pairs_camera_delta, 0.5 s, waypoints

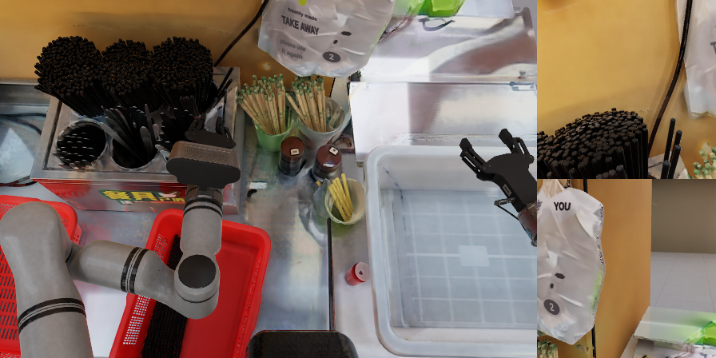R 374 -63 702, -22 -77 59, 97 -23 7, 66. L -107 -104 752, -5 -73 68, 94 19 28, 23. Camera 975, 0 -35 -94

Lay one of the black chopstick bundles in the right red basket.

L: position x=+3 y=-35 z=+25 rotation rx=-0.5 ry=-0.3 rz=+0.5 grip=-1
